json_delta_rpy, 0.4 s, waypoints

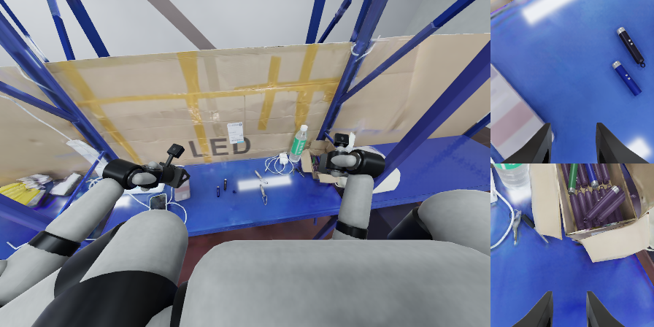R 482 -257 204, 64 -19 -74, -28 -96 0, 20. L 460 307 175, 58 -28 -77, -42 -91 1, 26. Base. Camera 66 62 652, 70 1 -72, 0 -100 -1

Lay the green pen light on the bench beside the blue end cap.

{"right": {"position": {"x": 0.0, "y": 0.0, "z": 0.1}, "rotation": {"roll": 0.0, "pitch": -0.1, "yaw": 0.0}, "grip": 0.23}, "left": {"position": {"x": -0.1, "y": -0.1, "z": -0.1}}, "base": {"forward": 18.3, "left": 7.8, "turn_left": -0.3}}
